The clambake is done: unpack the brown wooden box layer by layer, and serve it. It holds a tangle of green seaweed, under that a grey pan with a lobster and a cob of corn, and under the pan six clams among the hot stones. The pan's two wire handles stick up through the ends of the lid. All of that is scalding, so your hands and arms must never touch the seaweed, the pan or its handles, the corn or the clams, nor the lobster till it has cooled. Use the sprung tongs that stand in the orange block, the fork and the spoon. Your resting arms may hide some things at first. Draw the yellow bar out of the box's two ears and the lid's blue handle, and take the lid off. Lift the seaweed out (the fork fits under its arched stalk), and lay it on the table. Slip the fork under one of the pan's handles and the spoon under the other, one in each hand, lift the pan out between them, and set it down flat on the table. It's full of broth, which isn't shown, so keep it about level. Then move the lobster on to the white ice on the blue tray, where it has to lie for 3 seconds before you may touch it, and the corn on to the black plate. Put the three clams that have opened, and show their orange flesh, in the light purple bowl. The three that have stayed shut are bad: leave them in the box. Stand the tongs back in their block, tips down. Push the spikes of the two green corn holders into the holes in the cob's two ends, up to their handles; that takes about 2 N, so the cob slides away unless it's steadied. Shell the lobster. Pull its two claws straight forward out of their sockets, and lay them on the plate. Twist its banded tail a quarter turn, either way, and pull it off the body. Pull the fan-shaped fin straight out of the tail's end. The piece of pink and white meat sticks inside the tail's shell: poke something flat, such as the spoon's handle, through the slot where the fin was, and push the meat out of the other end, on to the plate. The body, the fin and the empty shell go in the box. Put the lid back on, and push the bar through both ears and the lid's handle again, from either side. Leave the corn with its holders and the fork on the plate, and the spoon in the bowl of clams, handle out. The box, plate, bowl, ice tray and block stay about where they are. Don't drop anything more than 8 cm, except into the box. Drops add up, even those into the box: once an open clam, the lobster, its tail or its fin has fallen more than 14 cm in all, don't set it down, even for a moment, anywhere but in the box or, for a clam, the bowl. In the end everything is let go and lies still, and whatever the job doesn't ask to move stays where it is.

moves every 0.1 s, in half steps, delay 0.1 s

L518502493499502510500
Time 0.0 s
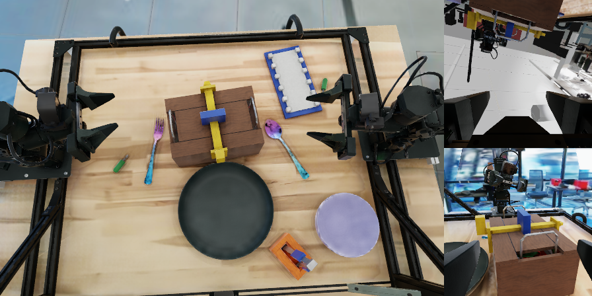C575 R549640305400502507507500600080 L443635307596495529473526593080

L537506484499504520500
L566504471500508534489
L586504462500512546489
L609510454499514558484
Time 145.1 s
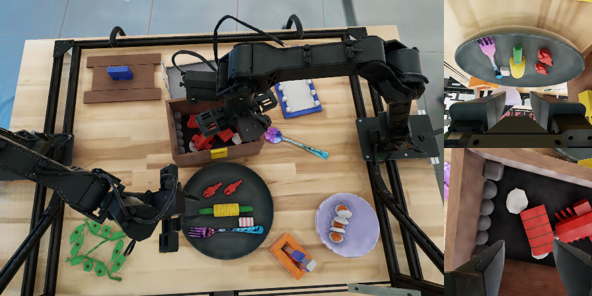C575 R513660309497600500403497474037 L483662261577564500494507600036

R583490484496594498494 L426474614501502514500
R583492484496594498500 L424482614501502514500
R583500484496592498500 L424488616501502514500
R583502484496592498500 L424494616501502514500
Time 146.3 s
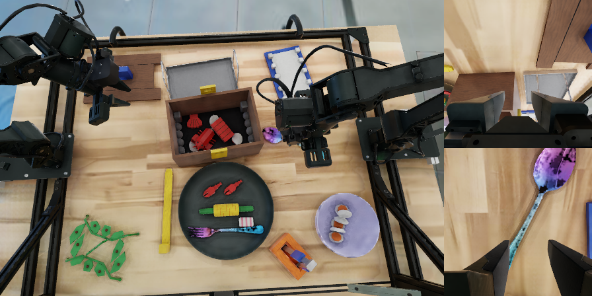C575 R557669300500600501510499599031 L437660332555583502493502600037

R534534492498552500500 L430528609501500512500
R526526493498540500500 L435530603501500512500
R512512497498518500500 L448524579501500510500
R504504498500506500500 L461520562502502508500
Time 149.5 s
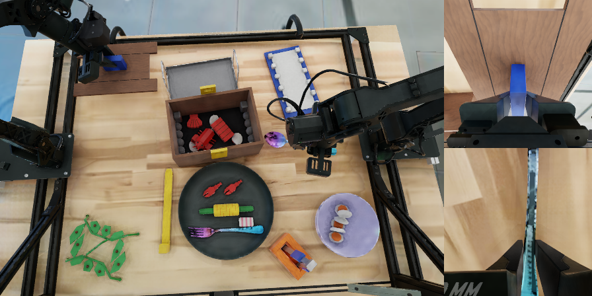C575 R564677297504600501515498599010 L428660354547588502493501600018

R528444463505404482491 L562412459
R530446466507402482491 L587432442500496498490
R526448463509402482491 L606460429498494498490
R524450461511402483491 L610476428500494498490
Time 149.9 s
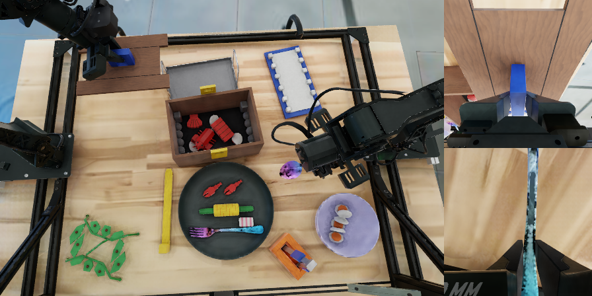C575 R570665290513599511450497587010 L442645345547588503490501599018

R516454455513402487491 L612488426500494498490
R513458451515402489491 L616492426
R503466448516402493491 L616492426500496500490
R497470446518402495491 L616490426500494500490
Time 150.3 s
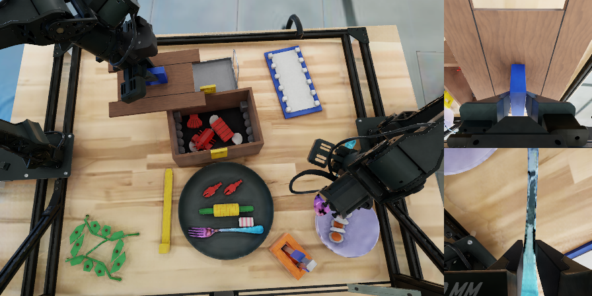C575 R573656279507595530404498527010 L468642329546588505486501599018

R487482441520402499491 L614484426498494498490
R479490439520404503491 L612480428
R473504441518406507491 L599484437500496498490
R467512440516408507491 L587492444
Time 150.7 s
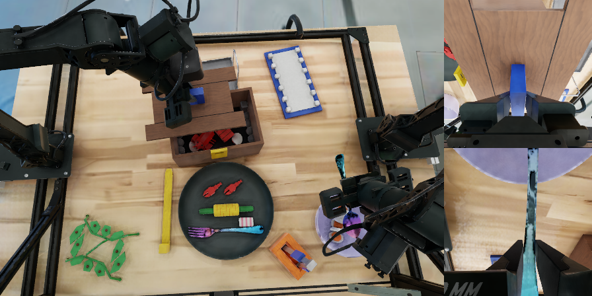C575 R570654269486591539405499468010 L488640316547588506484502599018

R474530457512432505491 L554510467
R482542469508454504491 L525524485500498500490
R493546486504480502491 L506518498
R498544494502494502491 L502506500
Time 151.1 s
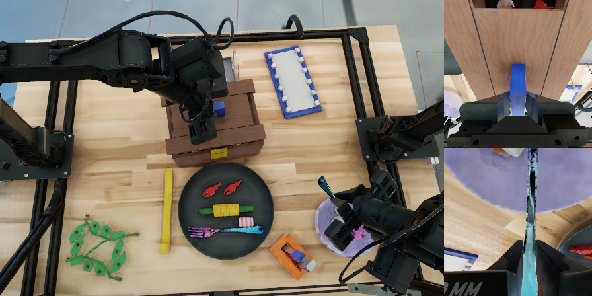C575 R566660261467588534428500431010 L497643310546589507483502599018

R500526500500500500521
R500508500500500500521
R498500498500500500516
hold
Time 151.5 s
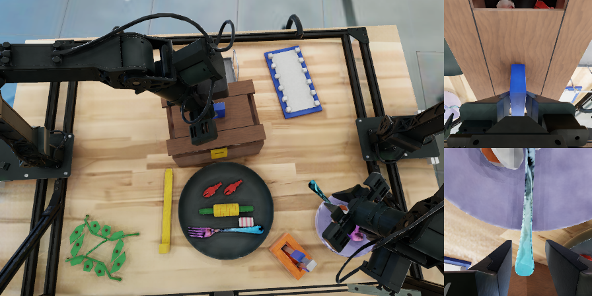C575 R565664261466588534428499430028 L497644310546589507483502598018

hold
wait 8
R506478494 L502506502
R513456491 L504514506502500498490
R512448493506492506500 L504522504
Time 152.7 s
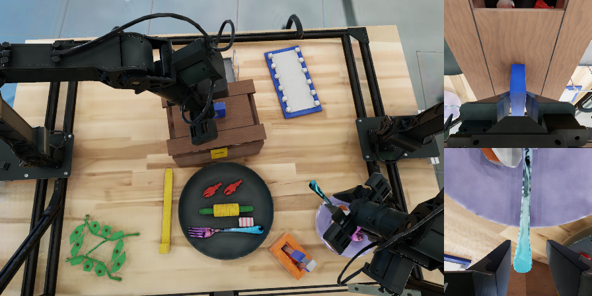C575 R566662260466587534429500430029 L497644310546588507482502598018

R508450496509486513500 L502532502
R498456508519470529500 L500532500
R489460515526456543500 L500532500
R485462519529448552500 L500524500
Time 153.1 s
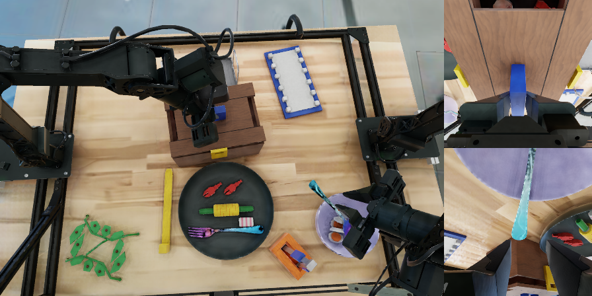C575 R567652260450579536440497420029 L498650310547588507482501598018

R483460519529446552500 L500518500
R487470515522460539500 L500512500500500502523
R493480510517474527500 L502504500500500502523
R498490504505488512500 L502500498500502500519
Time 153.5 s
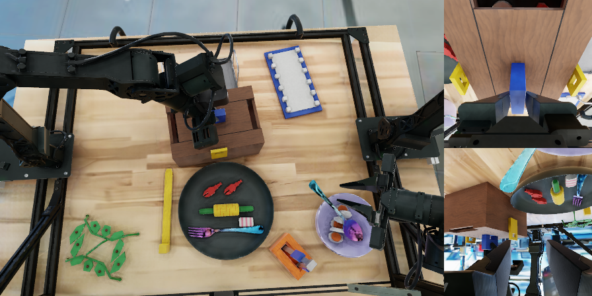C575 R564646263419553525470499405029 L498653310547588508482501598028

R498496502
L498506500
hold
hold
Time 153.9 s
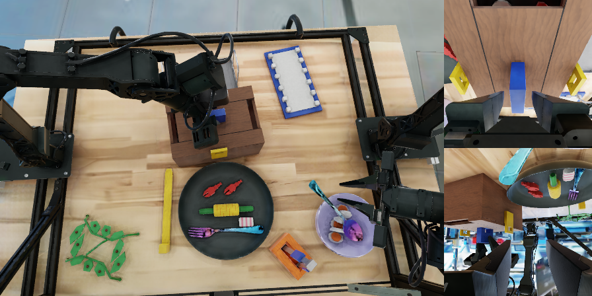C575 R564645263416550523473500404029 L498653310547588508483501598039

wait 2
L494480500
L486458497
L479448487
L475454475
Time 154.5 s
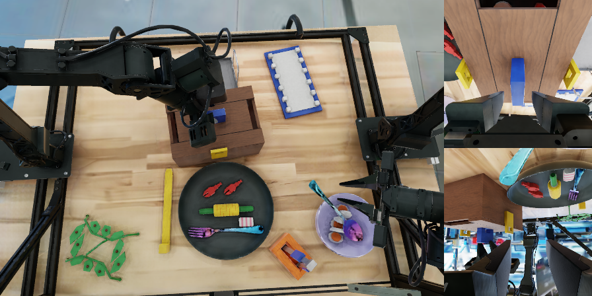C575 R564645264416550523473500404029 L496648310547588507483501599039

L469474444500502498500
L462490424500504496500
L453500399500506496500
L450500389498504496500
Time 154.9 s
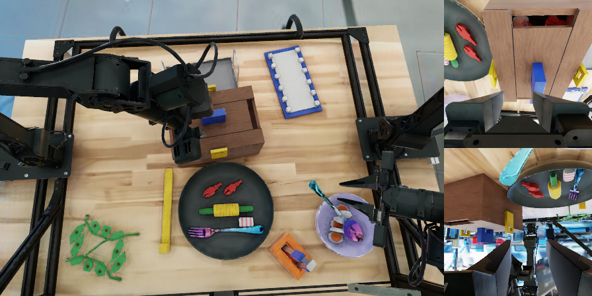C575 R564645264416550523473500404029 L488643295549587506486501599039

L448502383498504496500
L446504385498504496500
L448516387500504496500
L448526387500506496500
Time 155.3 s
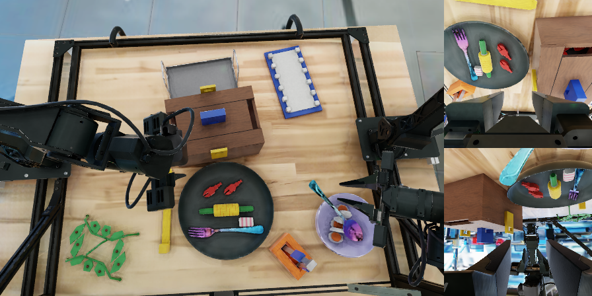C575 R564645264416550523473500404029 L479643274551586504489501599039

L450540391498506496500
L451550393498506496500
L455564400498506496500
L457572404500504496500
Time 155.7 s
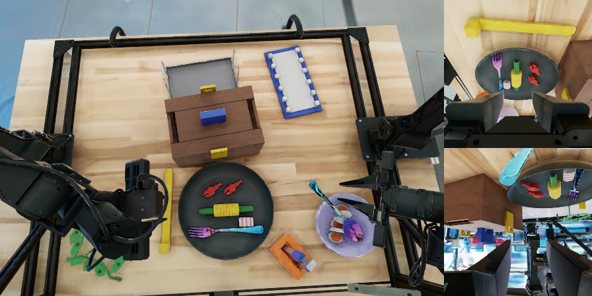C575 R564645264416550523473500404029 L469651252554584501494502600039

L462574414500504496500
L466572424500504496500
L475560445
L480546459500502498500
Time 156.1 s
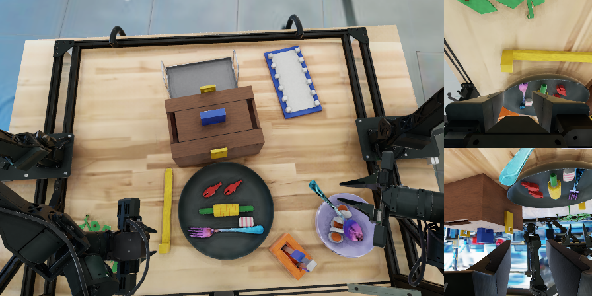C575 R564645264416550523473500404029 L461665236556583500497502600039

L493524480
L498510494
hold
hold
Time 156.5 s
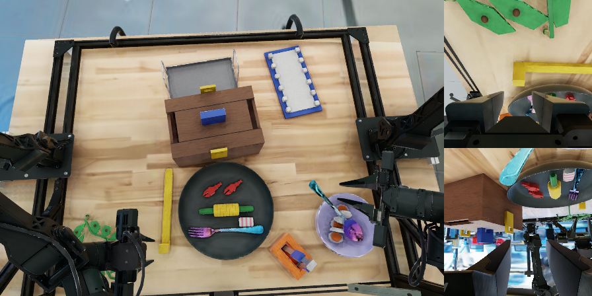C575 R564645264416550523473500404029 L459670232557582499498502600039

hold
L514522501
L526546499
L532554502
L528552499
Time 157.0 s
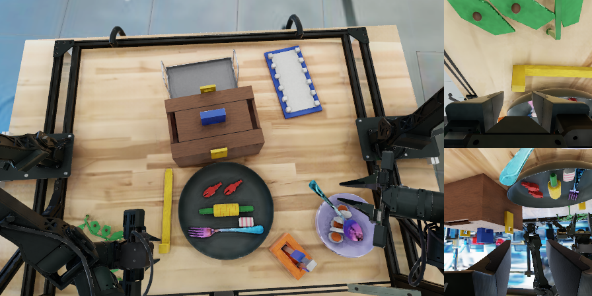C575 R564645264416550523473500404029 L464677232557582500497502600039

L516530501500502500460
L506510500500502500460
L500500498500500500473
L500500500500500500480
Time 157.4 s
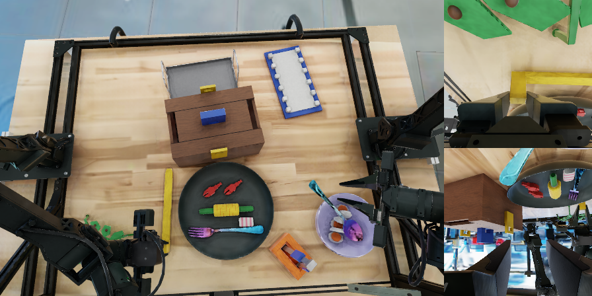C575 R564645264416550523473500404029 L466681232557582499498502600021

L500500500500500500480
L500502502500500500480
hold
hold
hold
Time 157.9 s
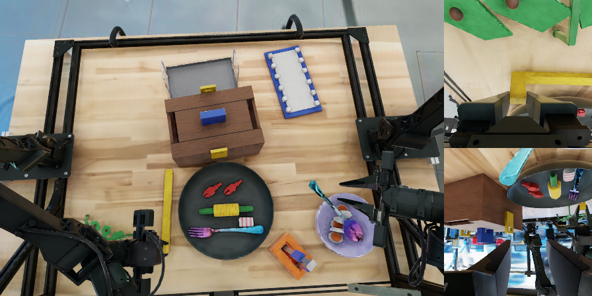C575 R564645264416550523473500404029 L465681232557582499498502600021

hold
L500474500
L500448500
L510438497
L520444497500498500490
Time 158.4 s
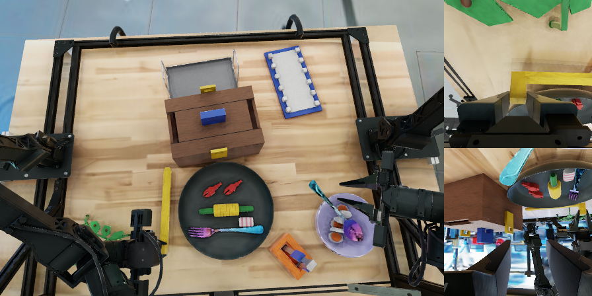C575 R564645264416550523473500404029 L466675232557582499498502600021

L554452497500494500490
L582454494500490500490
L607452492500488498490
L615448490500488498490
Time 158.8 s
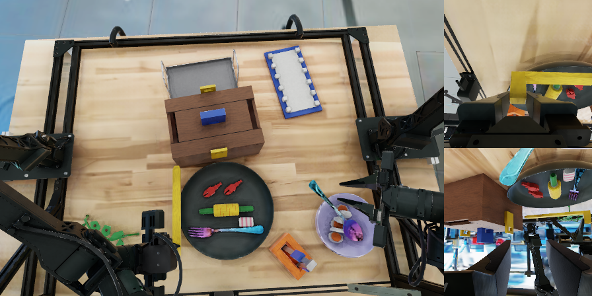C575 R564645264416550523473500404029 L478665231557582502493502600021

L619444492500488500490
L621444490500490500490
L601454491500492500490
L585460492498492500490
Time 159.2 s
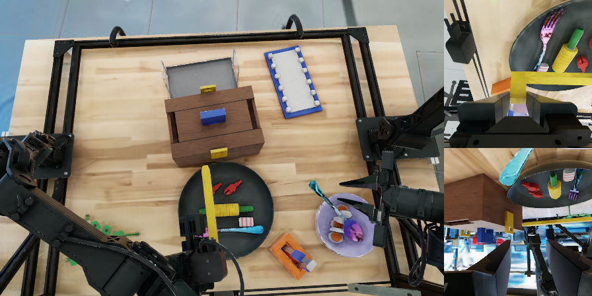C575 R564645264416550523473500404029 L501655229557582507485502599021

L548478510
L521488529500496500490
L504496534
L499498528
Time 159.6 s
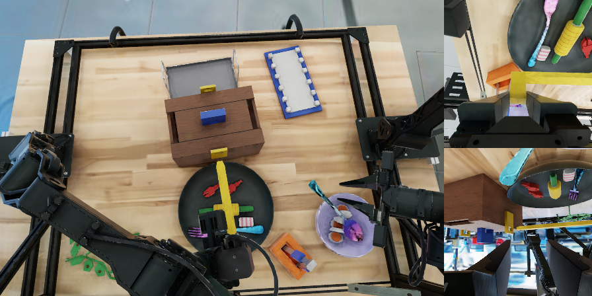C575 R564645264416550523473500404029 L510652232556582509482502598021

L497498516
L498500506
hold
hold
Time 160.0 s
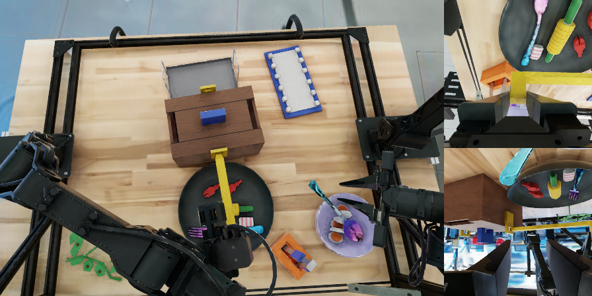C575 R564645264416550523473500404029 L510652235556582509482501598021

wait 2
L500500504
L500502506
L500502508
L499500510
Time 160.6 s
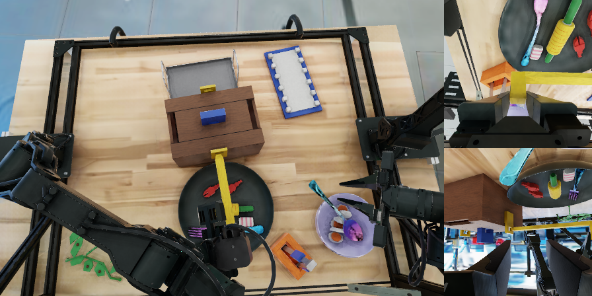C575 R564645264416550523473500404029 L509652236556582509482502598021

L499500510
L499500512
L500498506
hold
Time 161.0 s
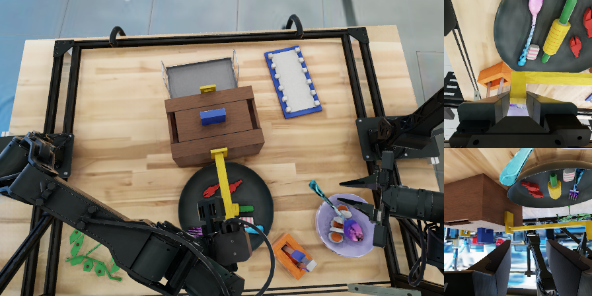C575 R564645264416550523473500404029 L509652238556582509482502598021

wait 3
L500496502
L500492508
L498496508
L500498506
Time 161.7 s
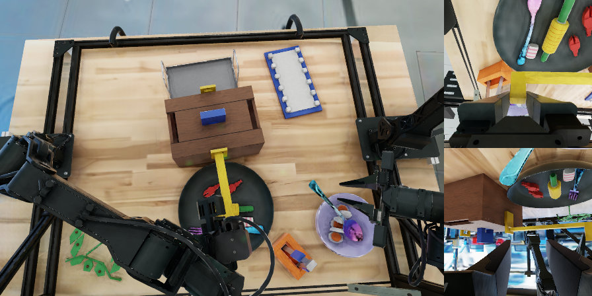C575 R564645264416550523473500404029 L509651238556582508482502598021

L498502506
L499504510
L497508510
L499506512
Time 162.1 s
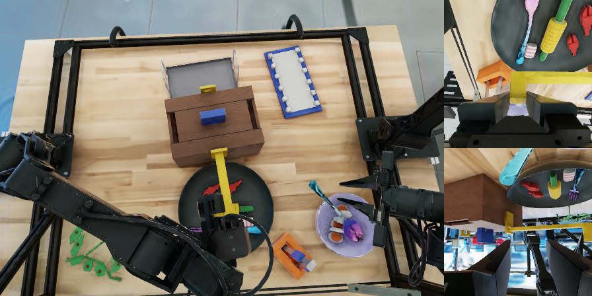C575 R564645264416550523473500404029 L509651239557582508483502598021

L499504510
L500502508
L498504504
hold
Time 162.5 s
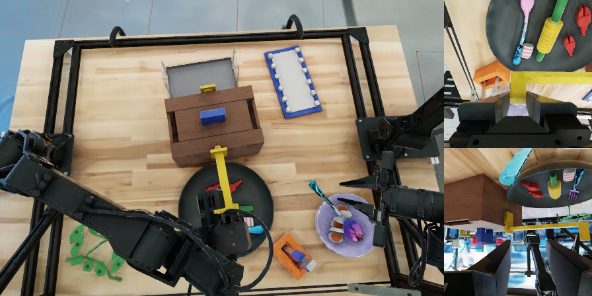C575 R564645264416550523473500404029 L509651241556582509482502598021

hold
hold
L497502518500502500490
L494502534
L491504552502502500490
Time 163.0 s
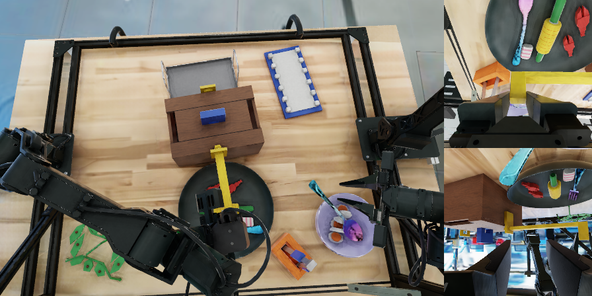C575 R564645264416550523473500404029 L508652243556582508483502599021

L491504560
L491502558
L491502554502500500490
L491500552
